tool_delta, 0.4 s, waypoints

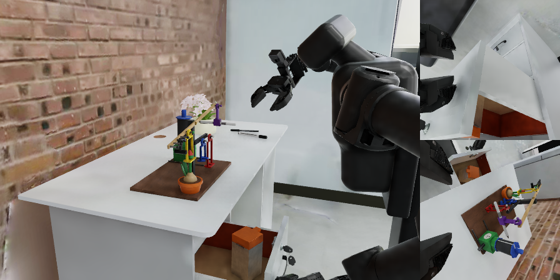R 186 232 1252, -61 61 -50, -64 0 77, 82. L 186 621 727, -30 67 67, -28 -74 61, 30. Camera 423, 0 27 96, 100 0 0

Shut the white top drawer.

R500500500500500500501 L521515514499501501501
